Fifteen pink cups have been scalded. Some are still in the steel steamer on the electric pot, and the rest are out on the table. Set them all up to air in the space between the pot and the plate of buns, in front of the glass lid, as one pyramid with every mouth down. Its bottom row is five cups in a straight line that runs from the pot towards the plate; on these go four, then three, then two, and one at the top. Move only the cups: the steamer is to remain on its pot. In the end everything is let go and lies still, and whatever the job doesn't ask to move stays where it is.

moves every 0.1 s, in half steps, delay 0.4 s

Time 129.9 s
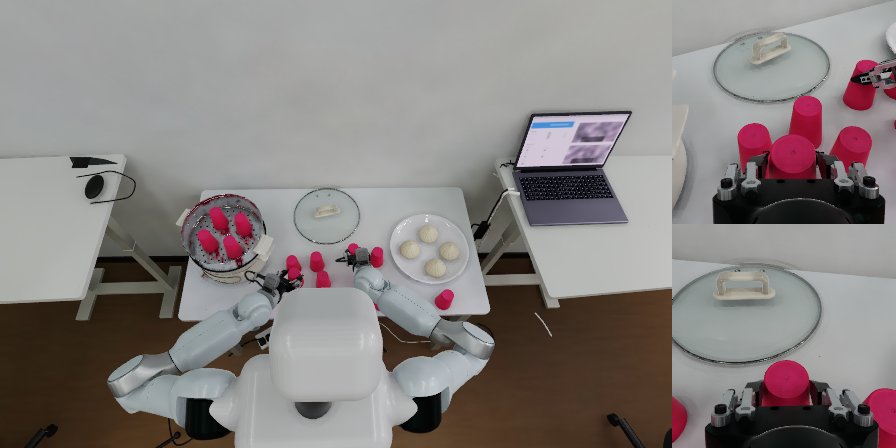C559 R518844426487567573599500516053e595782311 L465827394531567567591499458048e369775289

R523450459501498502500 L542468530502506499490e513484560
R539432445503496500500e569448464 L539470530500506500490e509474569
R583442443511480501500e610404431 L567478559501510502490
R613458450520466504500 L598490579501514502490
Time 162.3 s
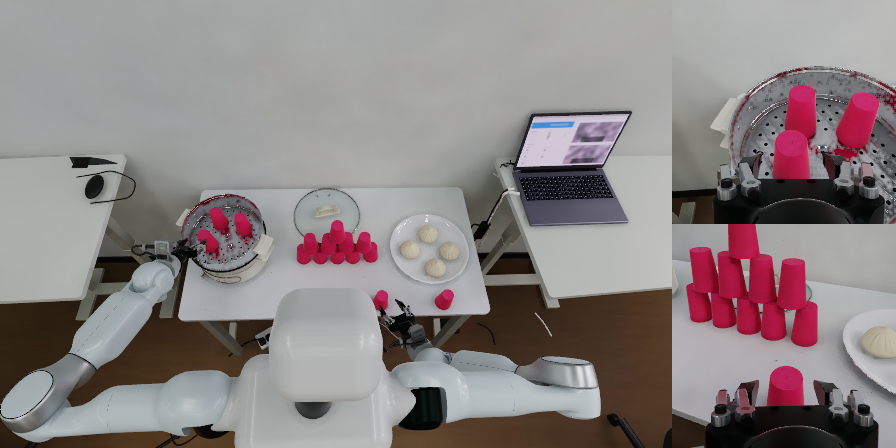C559 R546830365470553580593499536060e629730280 L381793409505566575600498495061e349721269

R502504496
R502502496
hold
hold
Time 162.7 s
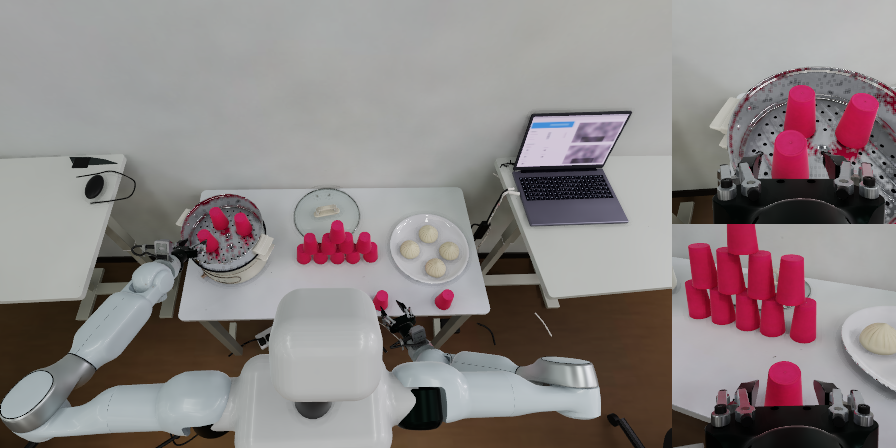C559 R547831364470553580593499535060e629729280 L381793409505565575600497495061e349721269

hold
hold
R497510508 L499510508
R493520517 L500522516
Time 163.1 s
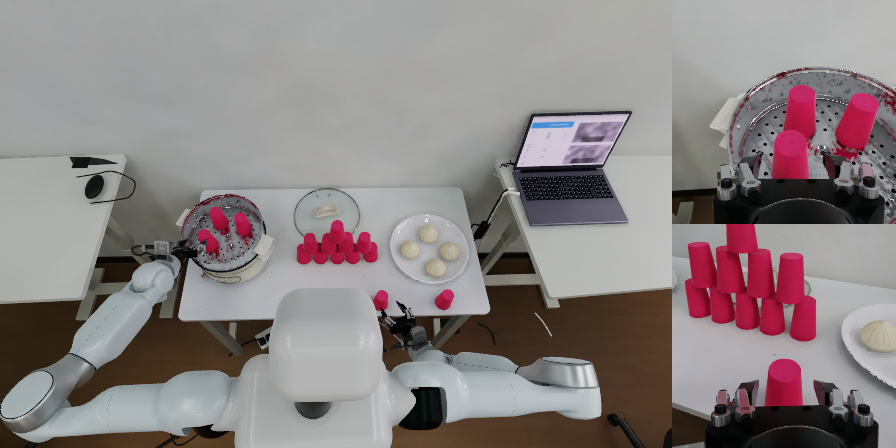C559 R547831364471553579594499535060e629730280 L381793409505565575600497495061e349721269

R483540539 L503548534
R475552556 L507568547
R472544562 L505566549
R472532556 L501552544
R480516541501500502495 L499532530498498501495
R487510527501500502495 L502520517498500501495
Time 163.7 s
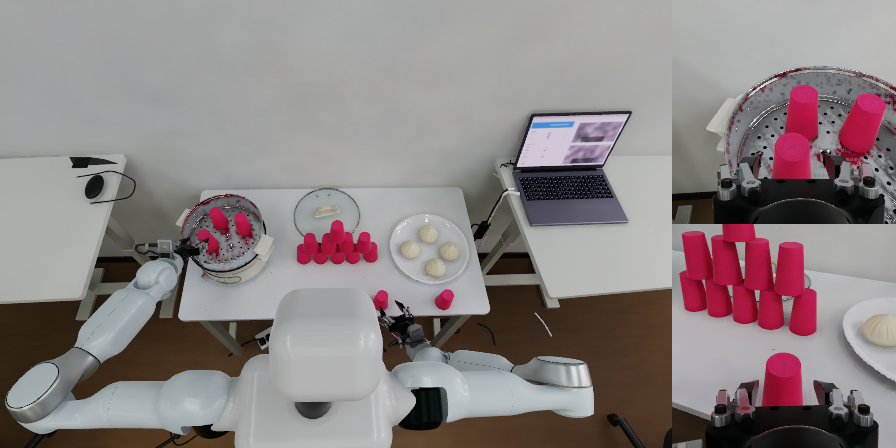C559 R546837368471554579594499535060e628735281 L381798414505565576600497495061e349723274

R493502514501498502477 L501510507500500500477
R497500508501500502480 L500506503500500500479
R500498506500500500486 L503504500499500498486
R500498506500500500490 L504504499499502498491
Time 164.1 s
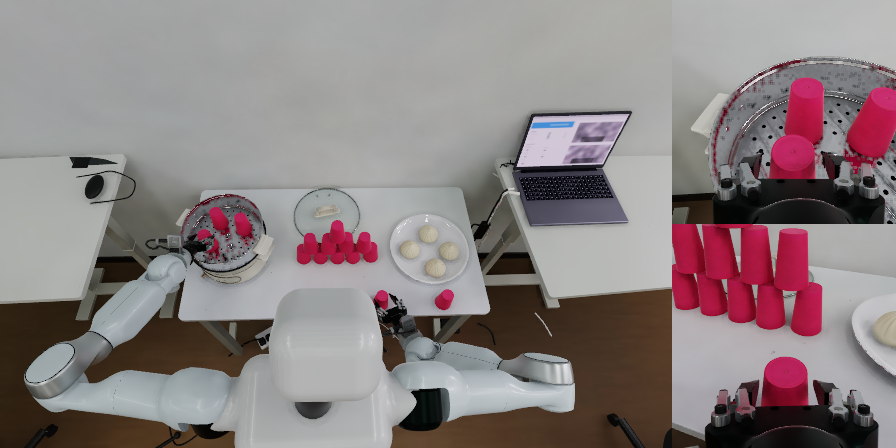C559 R542844376471554579594499535058e626746284 L382807422505565576600498496059e350727284

R498498504500500500490 L504504499498502501491
R500498503502500499490 L503506497498502501491
R500482503 L503490497
R498466501 L503474497
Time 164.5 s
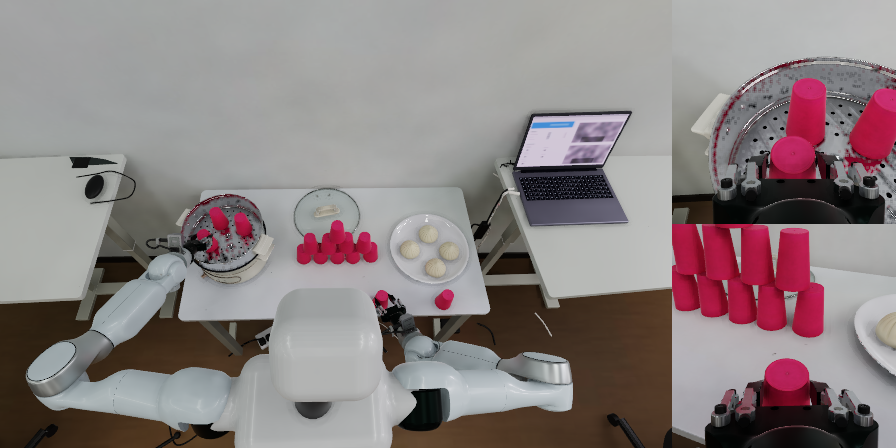C559 R542844377470554579594500535047e625747285 L381807423505565576600497496047e350728285

R500458503 L503442500
R503460503 L500416506
R504476502 L501424507
R504490502 L500448506
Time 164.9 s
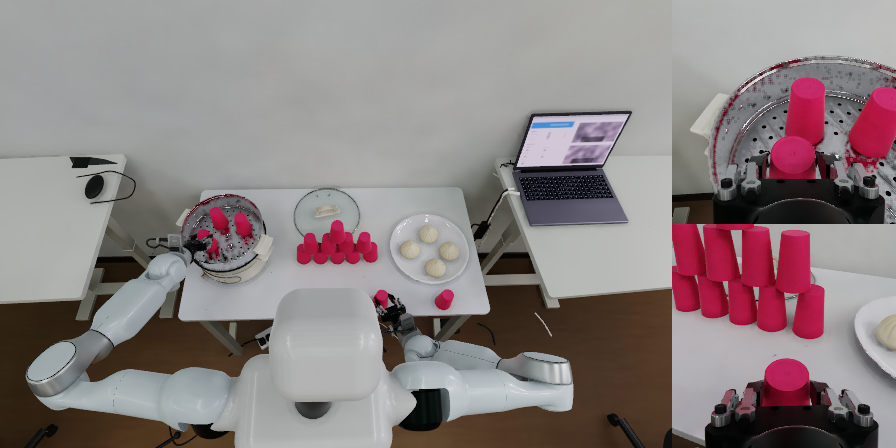C559 R541842377470554579593500536047e626746285 L382807422505566575600498495047e350728284

L501476502
L498486501
L500494500
L498496501
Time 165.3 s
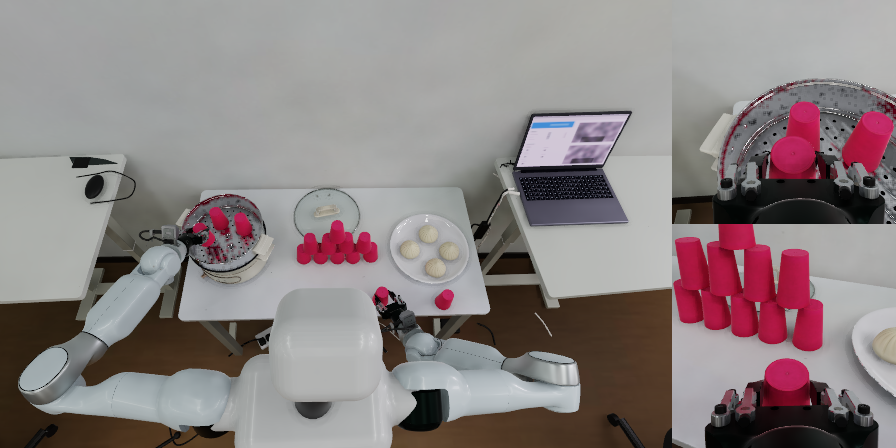C559 R541837377470553579593500536047e627742284 L382795422505566575600498495047e350726282

L498496501
L498496501
L498496501
L498496501
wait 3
R497486508 L514488501
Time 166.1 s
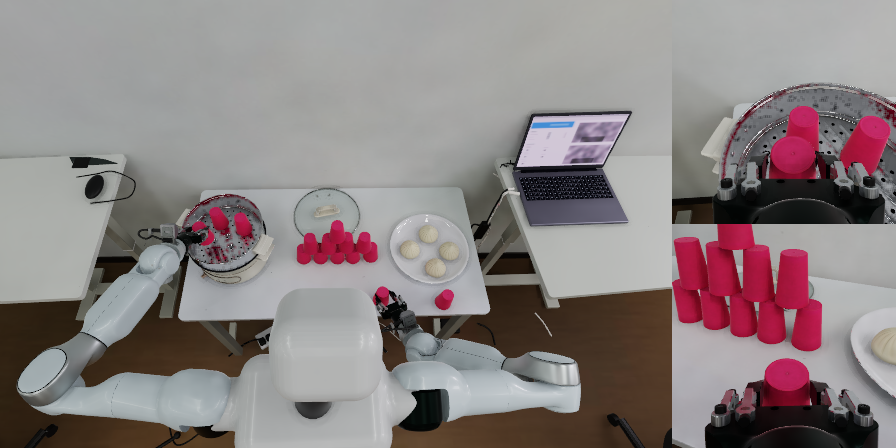C559 R542836377470554579594499535047e627742284 L382793422505566575600498495047e350725281

R492474515 L528480502
R483440539501502502490 L566458503500506500490
R476416552 L598442503500512500490
R468388570504504502490 L626438507502518499490
R468380576504506502490 L636448507500522500490
R460374579505506503490 L644470504500524500490
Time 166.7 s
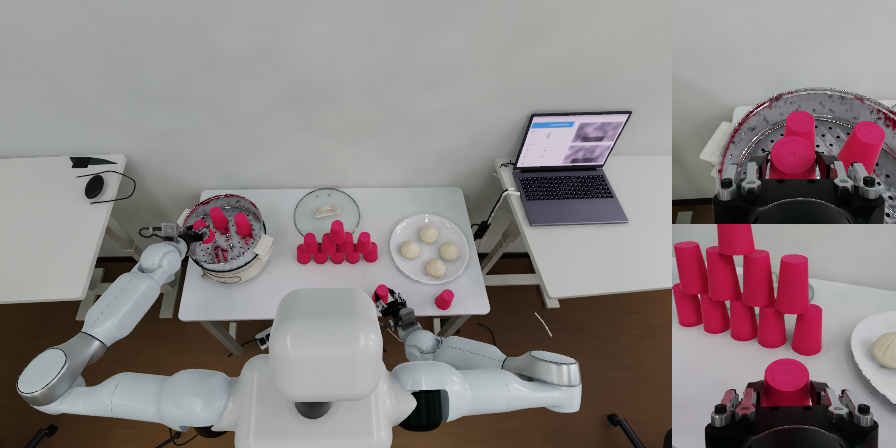C559 R541833379471555579594500535047e627741284 L385790422505566575600498495047e350725282

R457376582505506503490 L646484506501524502490
R448390593505506503490 L647506502498524501490
R442402606505506503490e456584578 L647512502500526500490
R434436616505504506490e440594592 L643522500498526501490
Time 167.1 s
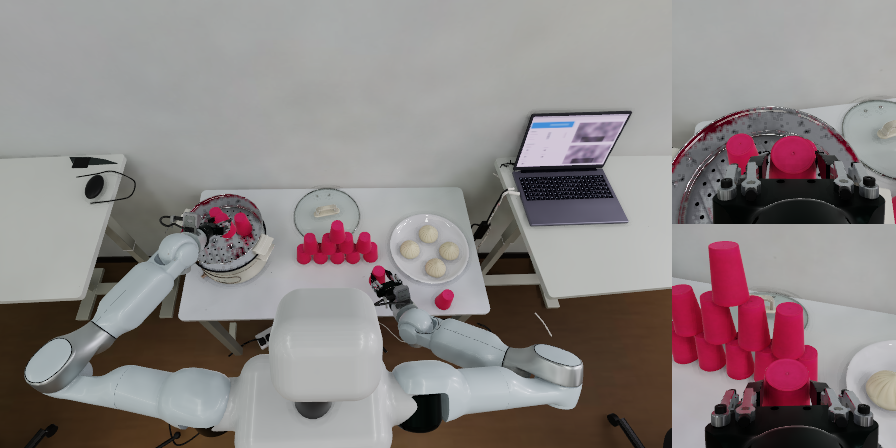C559 R537815391475556579595499531047e627741287 L408780423514566574599498484047e351726290

R431466618505504506490 L642526501498524501490
R441504591 L639532501498522501490
R446516568 L635536502498522501490
R464532531 L633544504498520501490e558506585
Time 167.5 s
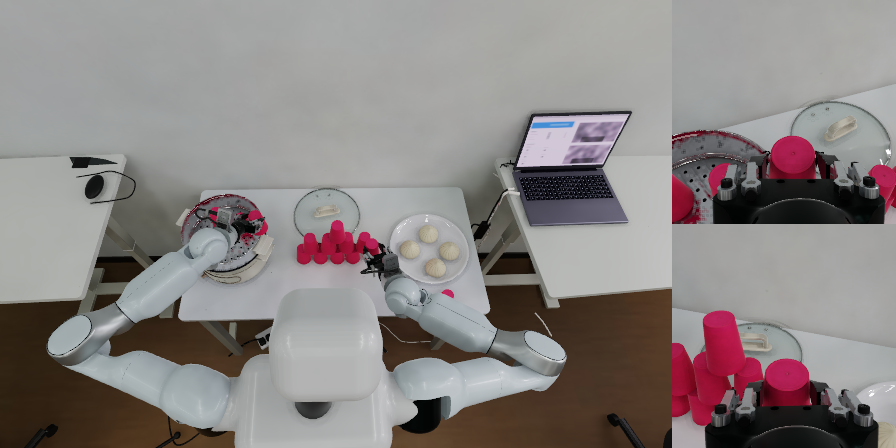C559 R529797409479555581597498526047e621750299 L437780424526566571594499467047e356730305

R478532511 L630550503498518501490e562504584
R487526501 L600552503498512501490
R493524498 L575554504498506501490
R495514497498500501515e502490506 L540552503
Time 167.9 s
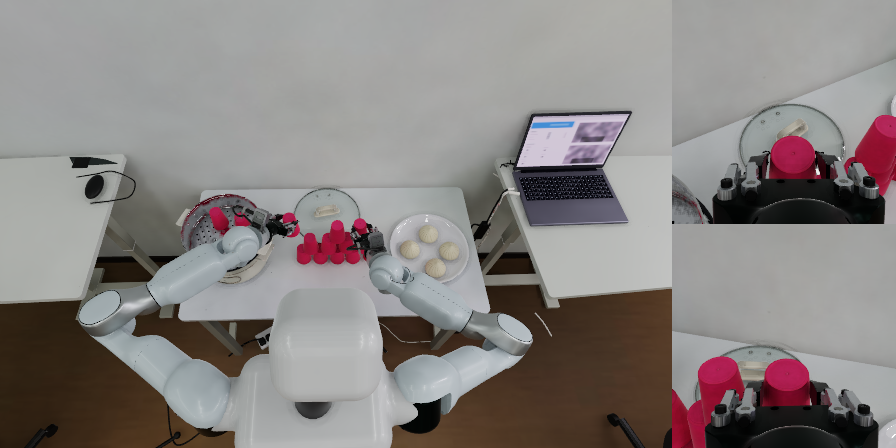C559 R521797425480553582597499524047e611762312 L466785425536566566588500452047e365734321

R497510497498500501515e504486507 L523546499e520494520
R503502500500500500512 L504530502e508480512
L500520500
R504492486 L500508500500500500516
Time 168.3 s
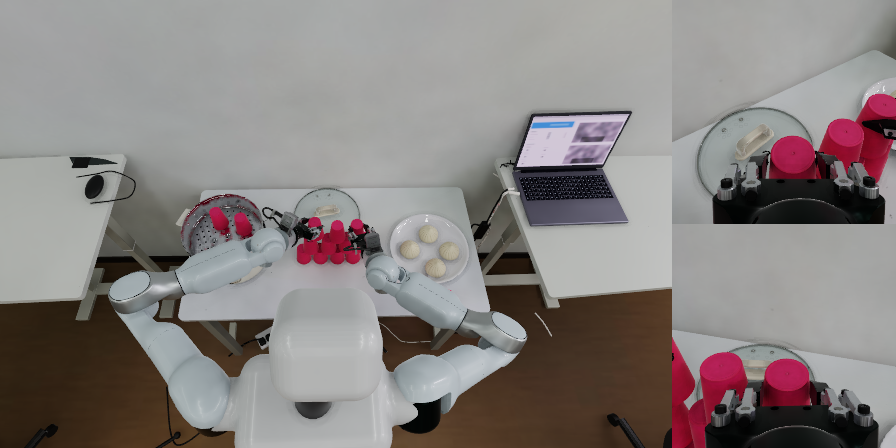C559 R518801426479553582597500525048e609764313 L485794425541566563584500445047e375735333

R507482475 L500506500500500500516
R528468444 L500504500500500500513e504480507
R550464420 L502504499e504476507
R578496403500508497500 L495490491
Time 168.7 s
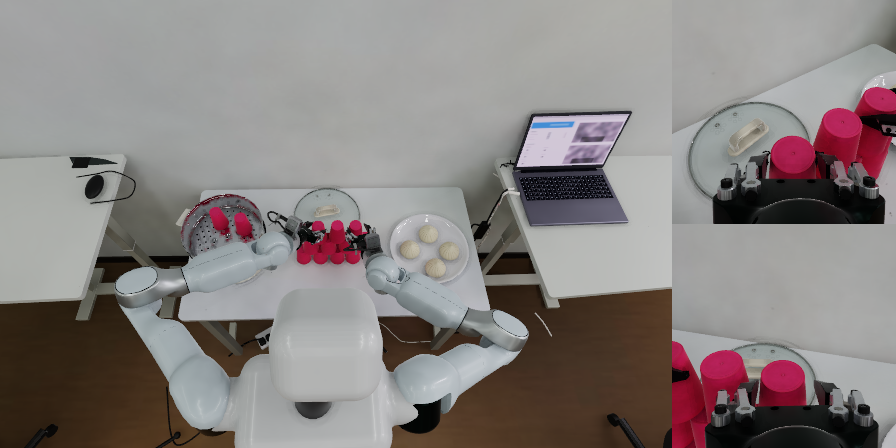C559 R519801426479553582597501524061e611761313 L486799425541567562584500446048e377734336

R598530399499514496500 L491476484
R605562395495514497500 L464452473
R609570397495516497500 L444432466500498500500
R616574402495518494500 L408444482500488500500e443454438
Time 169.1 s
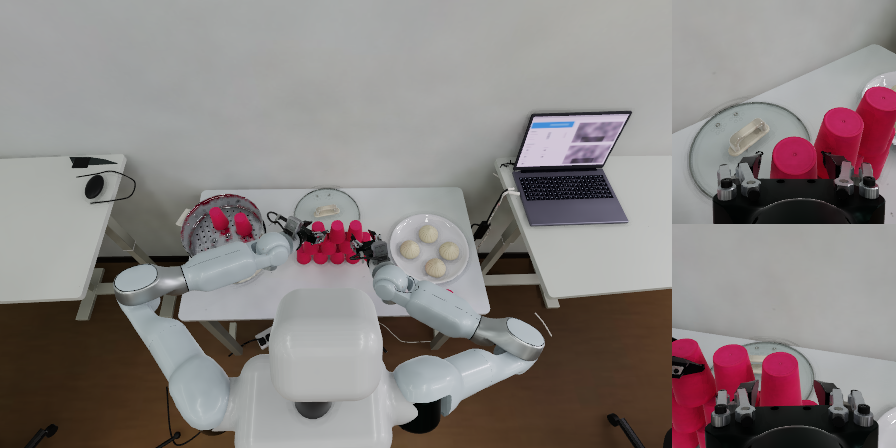C559 R524794415479552583597501524061e617755305 L486799425541566563584500446061e376731335

R615574403493518495500 L387464498500482500500e447464432
R618574410495518497500 L366494510500476503500
R621572413495518497500 L364508512500474503500
R626574417493518495500 L366518513498474501500
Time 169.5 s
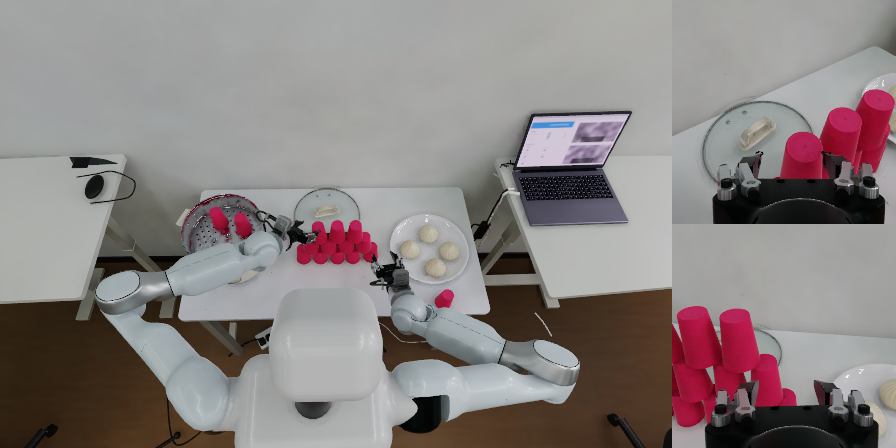C559 R543802397488551585599502513061e626740288 L477790421540567563585500447061e369727328

R627570421495518494500 L364520515498472501500
R628568428495518494500 L361522517498472501500
R627568432495516497500 L361522517498472501500
R616560444497512497500 L377518514498478501500
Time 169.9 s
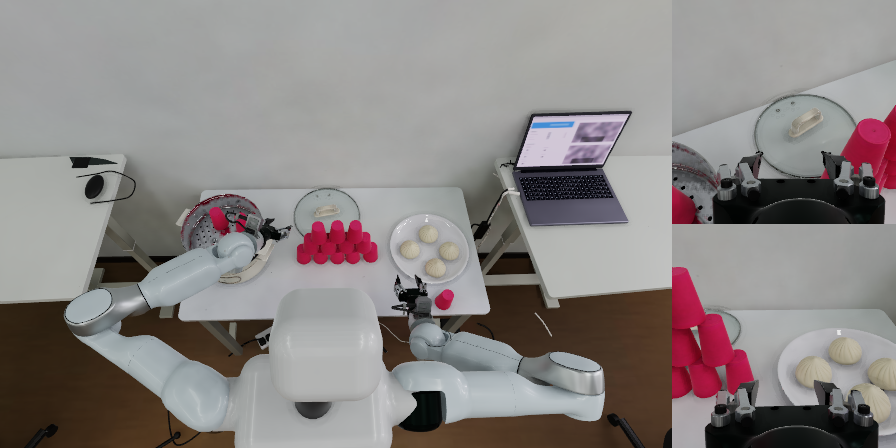C559 R564813382498551586600503500061e629725279 L451788423528567569592501461061e360723315

R606552451496510495500 L396516511500482500500
R572538464496506498500 L427514508500488500500
R547524475497504497500 L453512504497494500500
R524512487 L480506501
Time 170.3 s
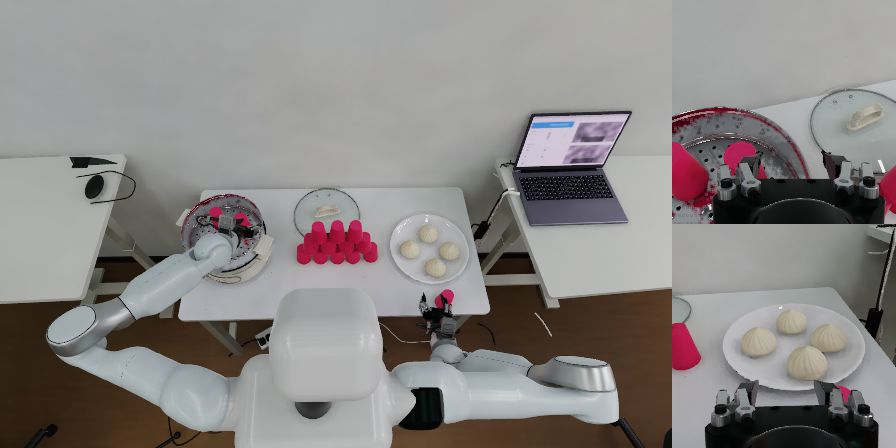C559 R588825370508552585599502489061e629716277 L425791426514568572598502479061e355723305

R508506493 L489502502
R500504497
R500504497
R500504497
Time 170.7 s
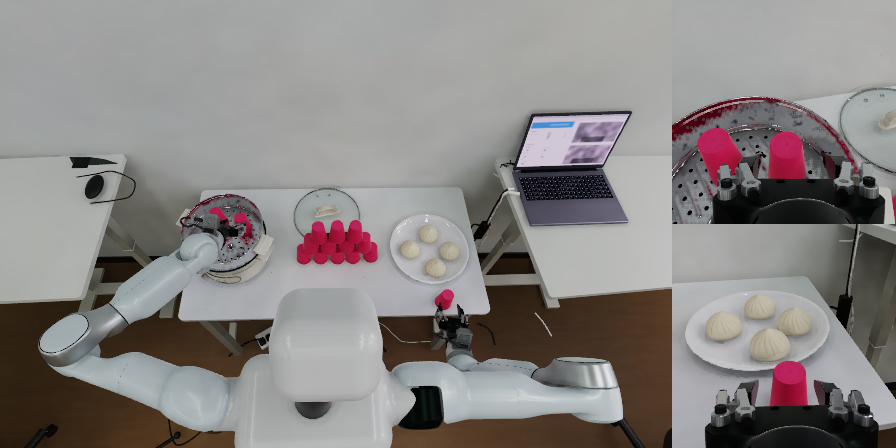C559 R600831364513553584599500485061e629714277 L412793428510568573599502485061e354723300

R500504497
hold
hold
hold
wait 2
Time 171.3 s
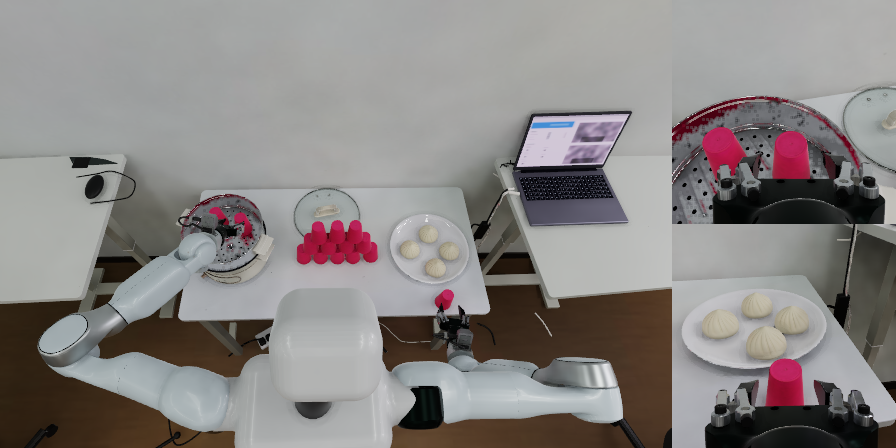C559 R601831364513553584599500484061e629714277 L411793428509568572599502485061e353723300

R502510509 L502512506
R504518517 L503524513
R507538542 L505550530
R507550563 L506570543
R505544567 L504568544
R503532561 L500554540
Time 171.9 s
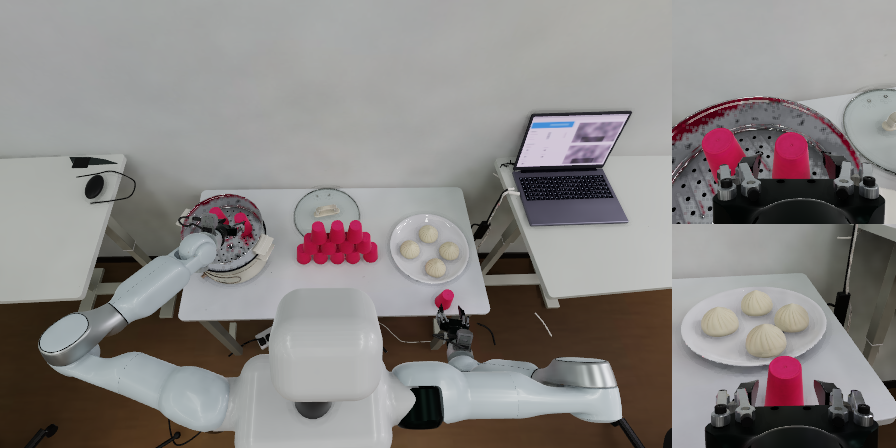C559 R601833364513554583599500485061e629716277 L411794429510568573599502485061e354723301

R501518544503500503495 L499532530501498502495
R499508530501500502495 L499522517500498500495
R500502516500500500477 L500512506500500500477
R501498510503500500479 L498504501500500500479
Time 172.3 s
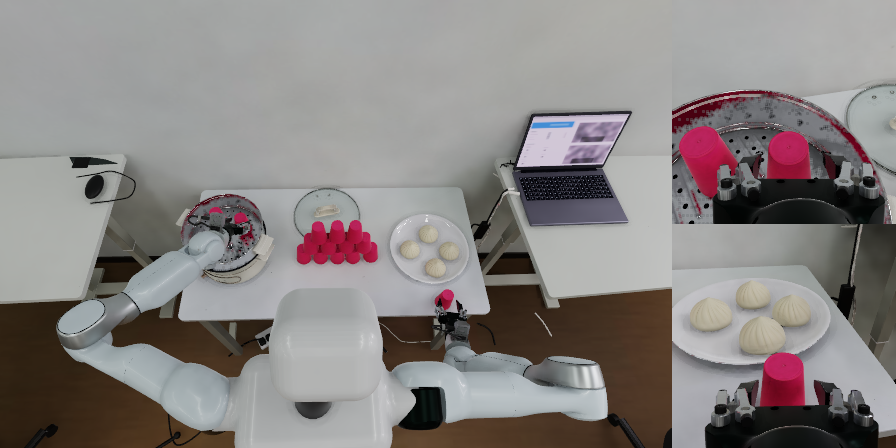C559 R603842373513554583599499485061e629726279 L413805437510568573599502485061e357726309

R501496504503500500485 L499504498498500501485
R500498503500500500490 L499504498498500501491
R498500501500500500490 L499504498498500501491
R498498501500500500490 L500504497500500500491
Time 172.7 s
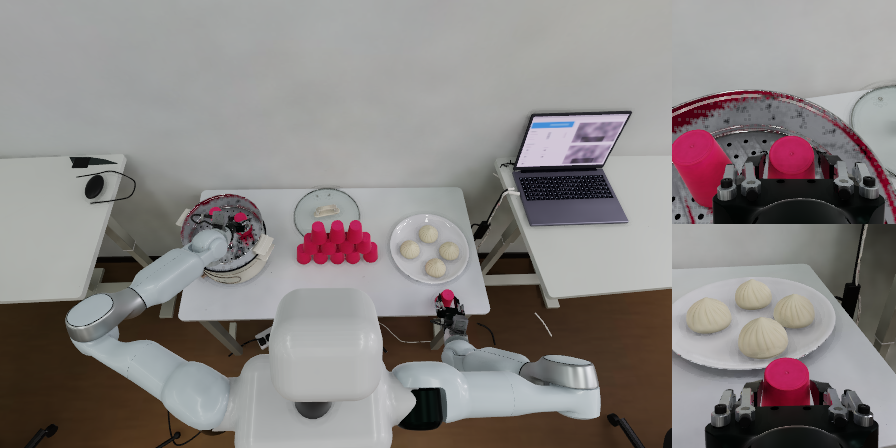C559 R603844378513554583599500485050e629729280 L413808440509568573599502486050e359728313

R500480503 L500488497
R500464503 L499472498
R504456505 L500442500
R505458503 L501416504
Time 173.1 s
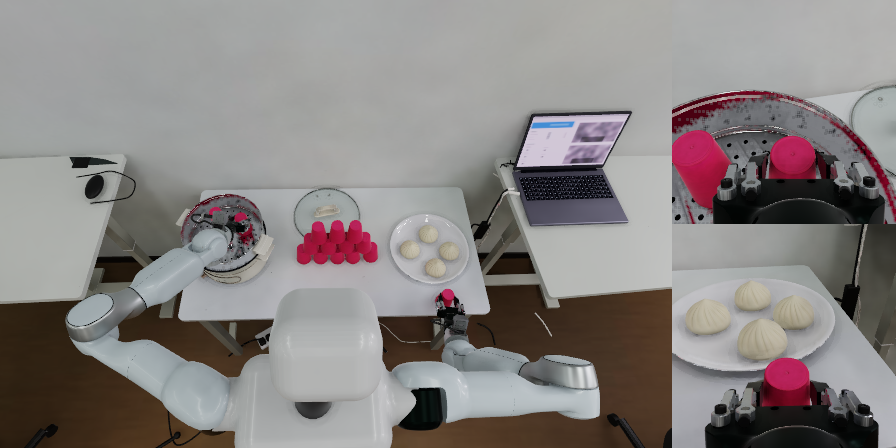C559 R604844378513553584599500485048e629729280 L413808440509568573599502486047e359728313

R504474502 L504426505
R505488503 L504448505
R504496502 L503478500
R503496503 L501488502
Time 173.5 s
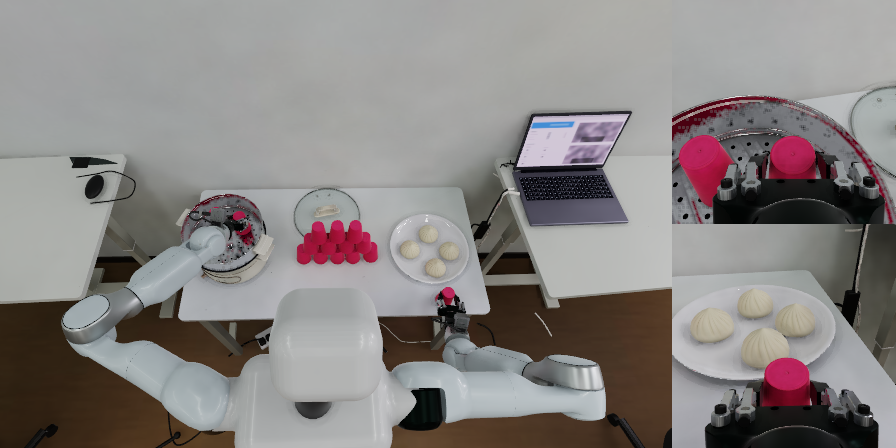C559 R603839378512554584599500485048e629725279 L413802439509569572599502486047e358726312

R503496503 L500494500
R503496503 L500496500
L500496500
hold
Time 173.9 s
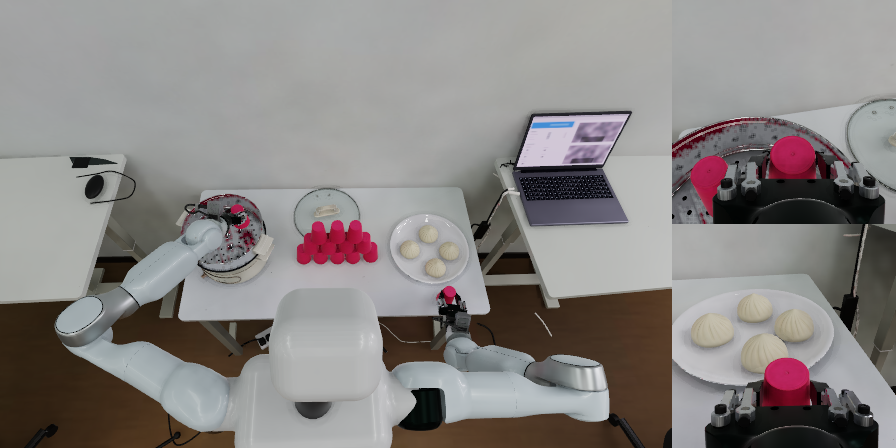C559 R603837378513553584599500485048e629723278 L413794440509568573599502486047e358724311

hold
hold
hold
hold
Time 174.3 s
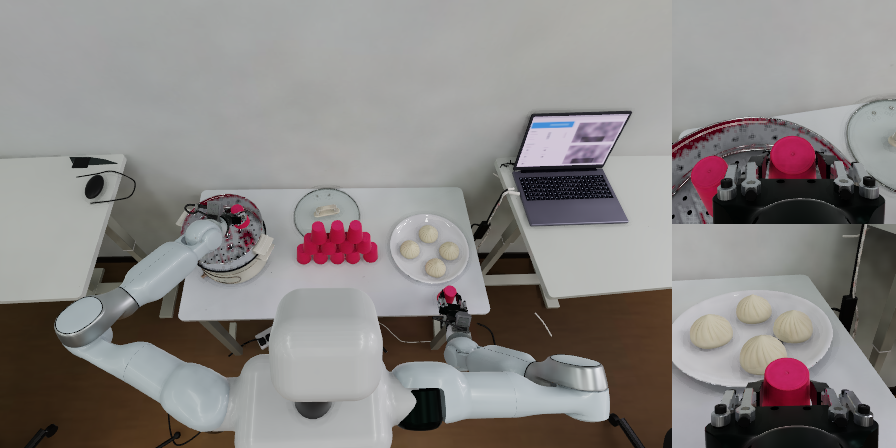C559 R604836378513553584599500485048e629723278 L413793440509568573599502486047e358724311

R497498500 L514488498
R494496502 L530476495
R493492504 L574454491500510500490
R494490505 L607438483500516500490
R492488507 L632434481502520499490
R492488507 L642440477502522499490
R485482507 L648452475500524497490
R481476509 L648454475502526499490
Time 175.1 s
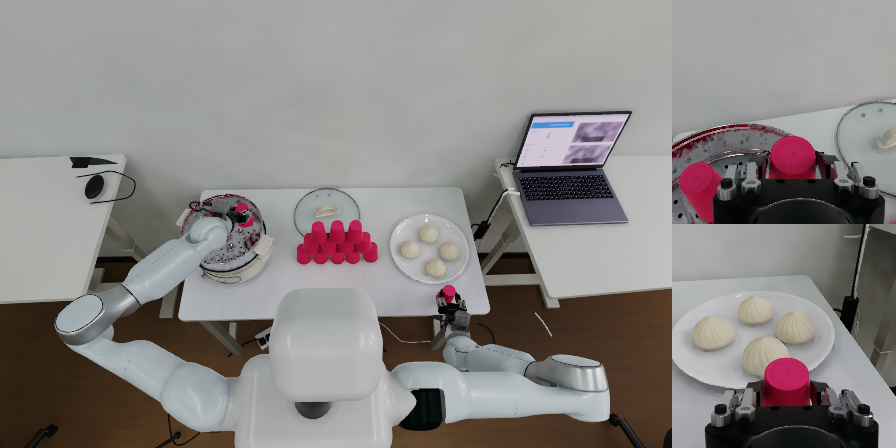C559 R602835378513554584599500485048e629723278 L421788438511568572599502483047e359722313

R473468515501496502490 L645462475502526499490
R470462518 L648468475502524499490
R469458519502496499490 L646482473502522499490e558474566
R466456519 L651492472502520499490e566474567
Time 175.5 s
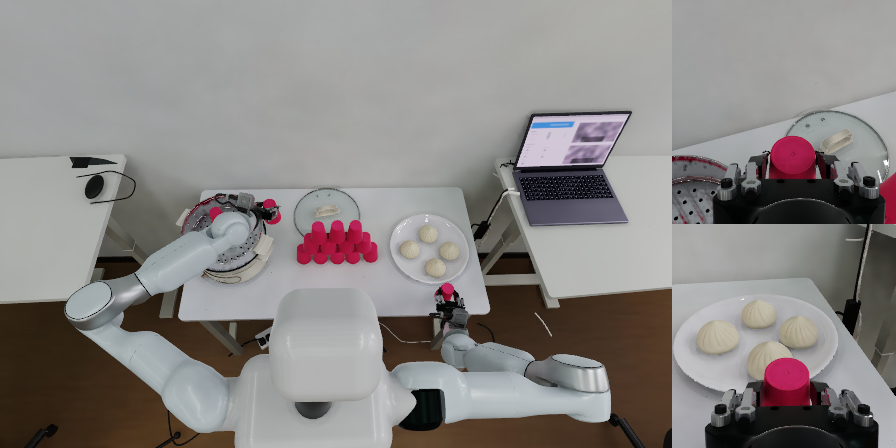C559 R600833380513554583599500485048e629722278 L449776434522568570595501469047e364719321

R462454523501496502490 L622510476500514500490
R459450525501494502490 L599522483500510500490
R457448527502494499490 L550536494
R457448527502494499490 L521544497
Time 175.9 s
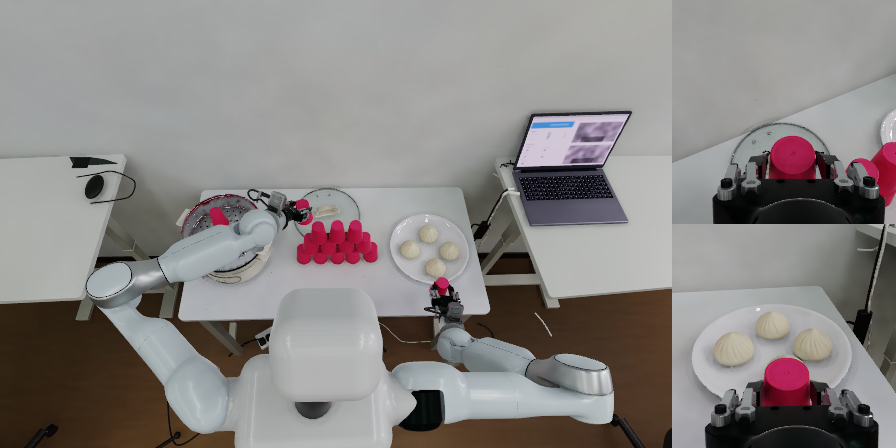C559 R594826383511554584599500487048e629720277 L478771429534566566589500454047e373716333

R432430538501492502490 L500538500e508494506
R413412549503488500490 L503526497e507484505
R391398560505486503490 L500510500498500501516
R389402562505486503490 L503504500498500501516
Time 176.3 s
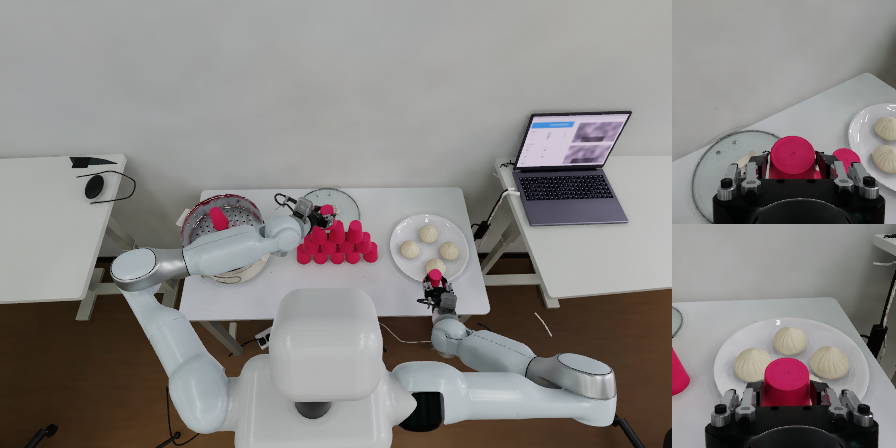C559 R586817387508554584600500491048e629719277 L495774426538566565586500449047e383716342

R387400562505484503490 L501502502500500500513
R387400562504484505490
R384398564505484506490 L495488491e495476494
R381398564507484505490 L487474482e487466485
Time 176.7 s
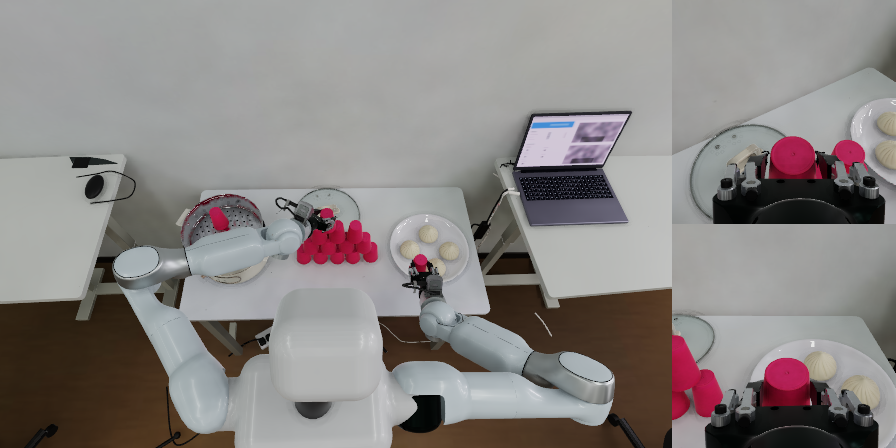C559 R570803395502555583600498499048e629723279 L495778426538567564586500449054e383715342

R375412566505484503490e450616610 L461444473
R367424570505486506490e432610626 L437430467500498500500
R358452571502488509490 L400446486500490500500
R353472569502486506490 L376472504500486500500
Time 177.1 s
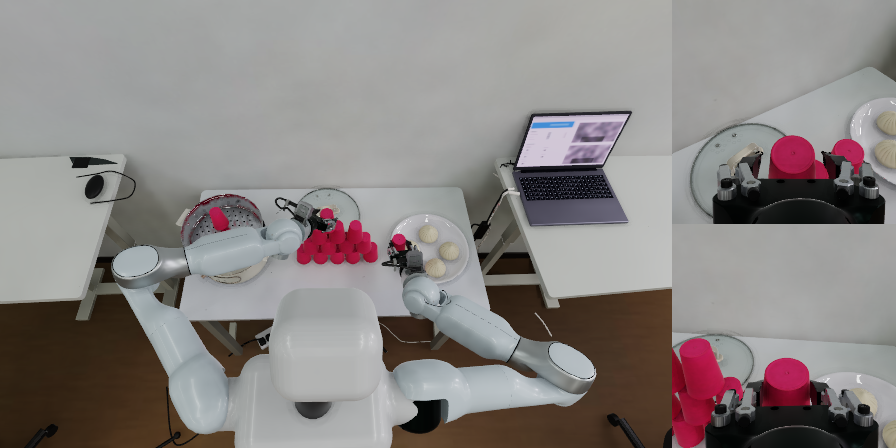C559 R550786406493555583600498509048e627737289 L494777425538567564586500450062e382713341

R370498558501488504490 L360514516499482498500
R392516543501492504490e434516586 L360534519500480500500
R432530522e467496550 L363550516497478500500
R467532510 L364550515497476500500
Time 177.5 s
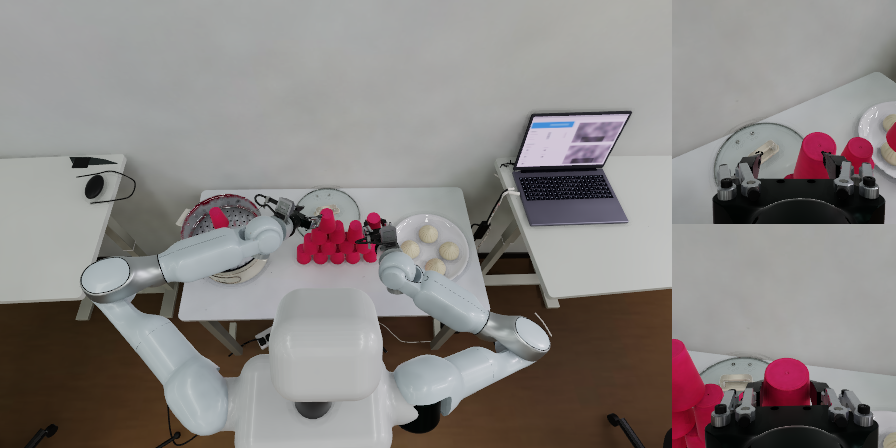C559 R528774419487554583599499517048e615754311 L478767421535567566588500453062e372708330

R490526504 L361550517497474500500
R494522500 L361552520497474500500
R496514498499500498515e505480509 L360550521497476500500
R499510498499500498515e506472510 L358552520497476500500
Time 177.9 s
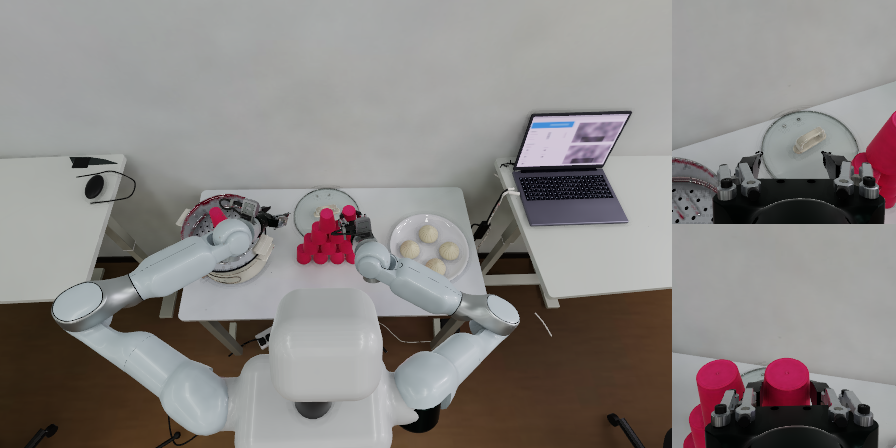C559 R511777426482553583598501521048e605759325 L450772425525567570594499467062e361712316

R504500502500500497512 L355550520499476498500
R505500503 L357552518499478498500
R505488490 L368546516498480501500
R507474478 L384540516498484501500
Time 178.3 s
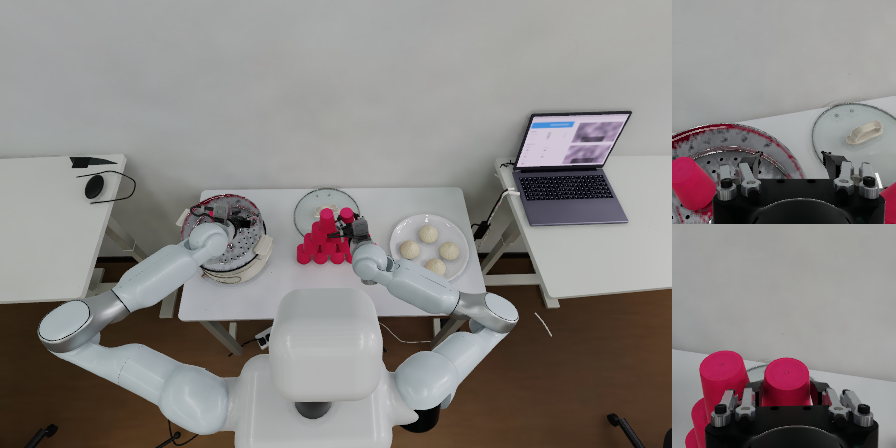C559 R509781426481553583598501522053e604758326 L423781429513568572599499483062e356715306

R529450457e537456478 L423528512499490498500e495516488
R551438440501502502500e555442457 L444520506500494500500e496514490
R599456437502508499500 L477510501
R630482440499510498500 L490506501
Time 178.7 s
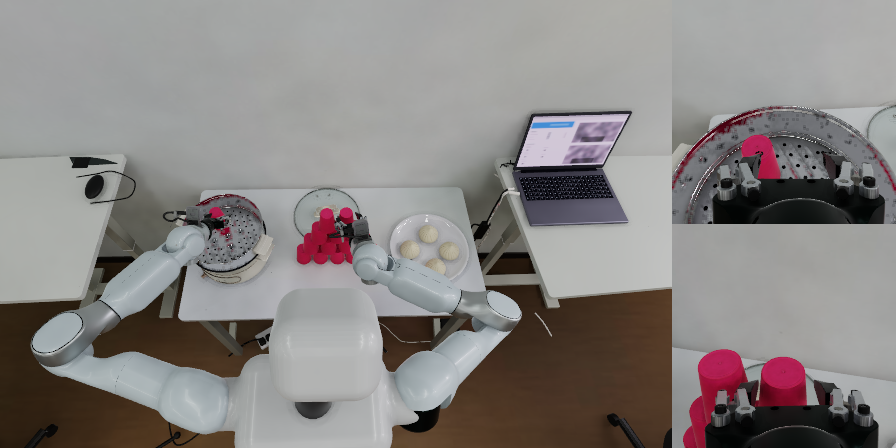C559 R510779424482554582598500521061e606754325 L397790433504568573600498496062e353718299

R653508438495514497500
R662514439493516495500
R646516445495514494500
R635514451496514495500
